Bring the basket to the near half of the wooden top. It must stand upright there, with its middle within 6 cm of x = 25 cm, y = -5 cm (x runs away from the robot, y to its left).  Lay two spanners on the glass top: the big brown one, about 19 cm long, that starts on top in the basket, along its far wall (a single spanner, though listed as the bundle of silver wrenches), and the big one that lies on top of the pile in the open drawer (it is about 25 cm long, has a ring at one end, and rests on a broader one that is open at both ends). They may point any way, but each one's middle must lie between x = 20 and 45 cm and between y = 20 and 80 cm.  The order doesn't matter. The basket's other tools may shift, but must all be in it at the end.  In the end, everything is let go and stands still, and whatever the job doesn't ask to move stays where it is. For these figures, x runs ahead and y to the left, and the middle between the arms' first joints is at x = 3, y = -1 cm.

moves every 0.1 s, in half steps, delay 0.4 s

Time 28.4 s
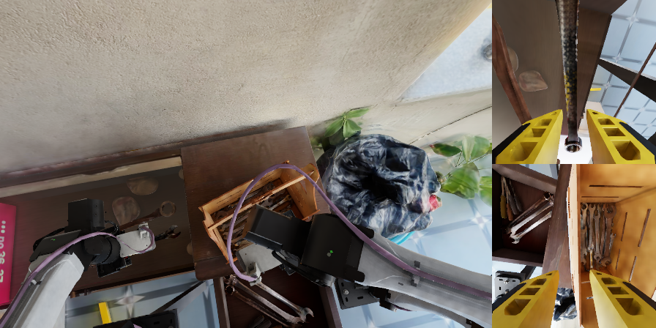C572 R514652252479598507453484587040 L416684245497600498535499406030

R587434500502496507500 L611444445498532490500
R613456510497502503500 L625466428492534488500
R623468519496508502500 L627478422490532487500
R617486532496518499500 L626484421490528487500
R606500539493526496500 L626484424490526487500
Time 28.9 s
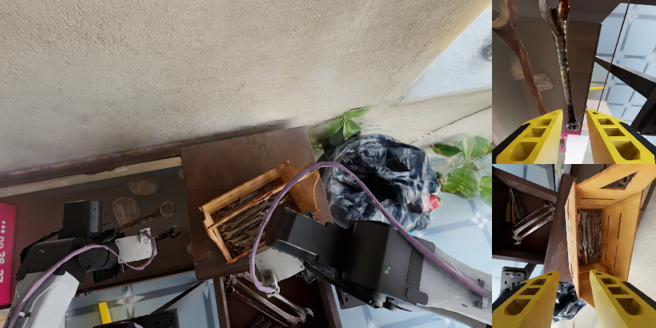C572 R519637250468594510456476586040 L423671244496600503524504403030

R588514544492532493500 L628486431492522488500
R577520548491534495500 L631488439492518488500
R569522549493534496500 L638492453492514488500
R566520552493534499500 L648492466495512485500
R565518553493534499500 L657498479497512485500
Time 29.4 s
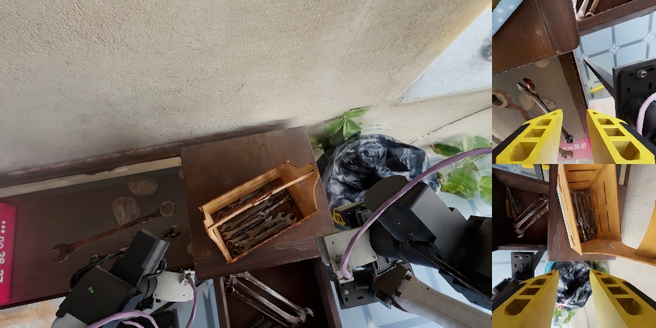C572 R543627256463591517475472593040 L448667230500600502489502401030

R565518556494536500500 L665502486498512480500
R565516556493536502500 L668506491498514480500
R565514559495536503500 L670510493498514480500
R564512560495536503500 L671512491496518480500
R563510565496534505500 L671514488496520480500
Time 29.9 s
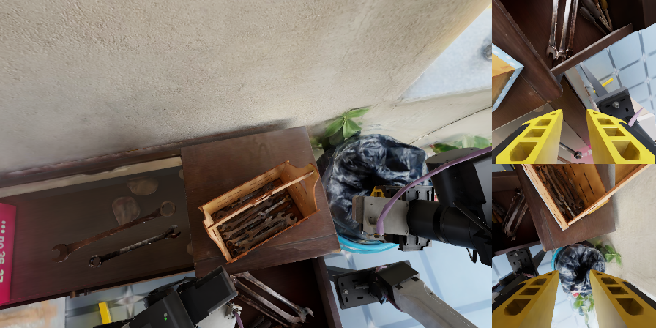C572 R559627265468591527507474596040 L471668220499600498468497405030

R559506566497532503500 L659536486494518482500
R556504564500528503500 L645558485496518483500
R548504557503524503500 L605586485495512485500
R545502552503520503500 L579604488495508485500
R536502547503516500500 L557600491495504485500
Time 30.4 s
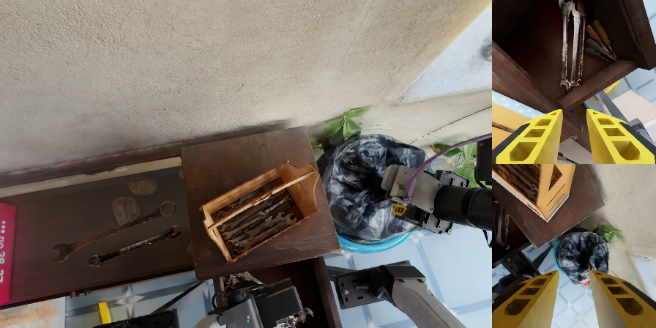C572 R573627273474591533537478590040 L499672219502600498454499411030

R530504544502512501500 L545600491496504486500
R521508537500508500500 L540586490495504488500
R516508530 L539574491496504486500
R513508527 L538554490496502486500
R512508526 L533542489495502488500
